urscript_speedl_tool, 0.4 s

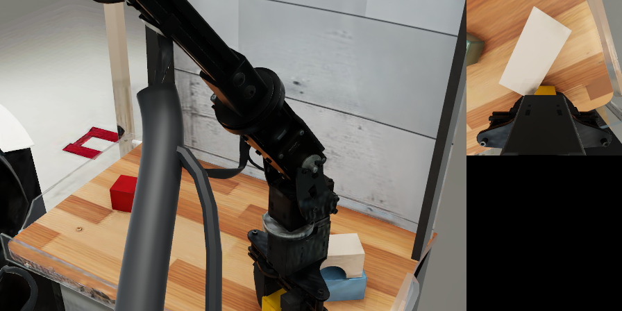R 45 414 390, 0 100 0, 57 0 -82, 28. Camera 436, 0 54 84, 100 0 0

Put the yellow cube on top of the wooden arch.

speedl(in_tool([0.028, 0.000, -0.061, 0.00, 0.12, 0.02]), a=5)
rq_move(178)
